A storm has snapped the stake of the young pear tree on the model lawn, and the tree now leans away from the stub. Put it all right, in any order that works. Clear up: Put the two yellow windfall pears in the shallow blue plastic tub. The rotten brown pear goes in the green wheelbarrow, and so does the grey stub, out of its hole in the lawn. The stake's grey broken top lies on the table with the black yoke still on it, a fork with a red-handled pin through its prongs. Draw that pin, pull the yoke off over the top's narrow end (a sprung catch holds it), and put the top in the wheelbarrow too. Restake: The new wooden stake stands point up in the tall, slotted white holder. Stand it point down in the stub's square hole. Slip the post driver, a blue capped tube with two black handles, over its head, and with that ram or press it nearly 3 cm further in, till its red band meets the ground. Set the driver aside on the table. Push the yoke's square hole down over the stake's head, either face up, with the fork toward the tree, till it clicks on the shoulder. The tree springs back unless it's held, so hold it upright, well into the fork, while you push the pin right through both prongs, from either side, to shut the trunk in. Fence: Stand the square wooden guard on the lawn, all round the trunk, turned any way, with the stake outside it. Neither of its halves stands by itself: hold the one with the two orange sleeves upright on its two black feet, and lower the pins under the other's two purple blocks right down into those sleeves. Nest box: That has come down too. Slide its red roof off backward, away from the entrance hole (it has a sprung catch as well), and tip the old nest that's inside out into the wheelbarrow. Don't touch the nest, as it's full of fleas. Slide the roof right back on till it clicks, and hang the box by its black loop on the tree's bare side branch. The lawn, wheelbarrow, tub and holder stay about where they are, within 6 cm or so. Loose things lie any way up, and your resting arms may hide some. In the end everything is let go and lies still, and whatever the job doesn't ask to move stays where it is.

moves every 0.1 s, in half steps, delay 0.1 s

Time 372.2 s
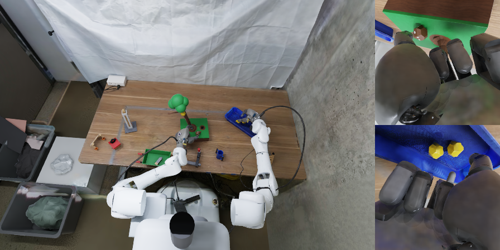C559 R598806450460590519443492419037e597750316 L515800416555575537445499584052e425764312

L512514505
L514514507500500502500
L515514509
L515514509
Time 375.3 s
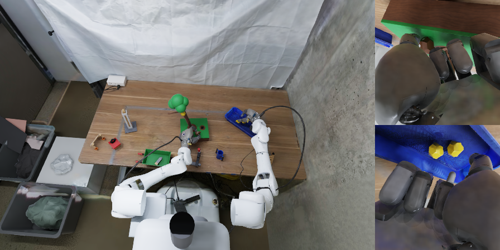C559 R598806450460590519443492419038e597750316 L521806419553576537445498583027e431765315

L483450475502508494500
L468462460502514492500
L461478446500518492500
L457486442500518492500
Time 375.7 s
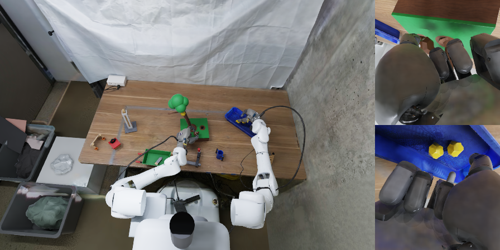C559 R598806450460590519443492419038e597750316 L516799413559574533451500587027e421762312

L459484442501518490500
L457486440499518490500
L453488441500518492500
L455486441500518492500
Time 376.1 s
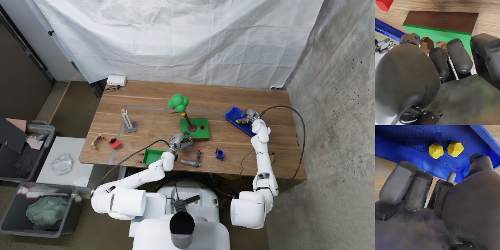C559 R598806450460590519443492419038e597750316 L508797401567570524463503593027e403754303

L455488441500518492500
L455488441502518492500
L453488443502518492500
L453490441500518494500
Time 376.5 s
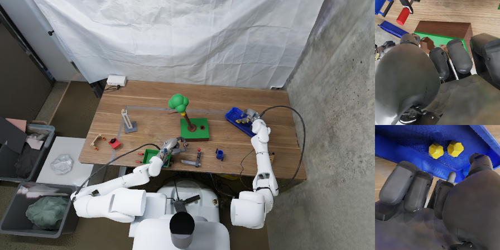C559 R598806450460590519443492419038e597750316 L499794389574566515476505597027e388740296

L453492445500518494500
L449498451500522500500
L443504457502526506500
L444508473505530514500e484434507
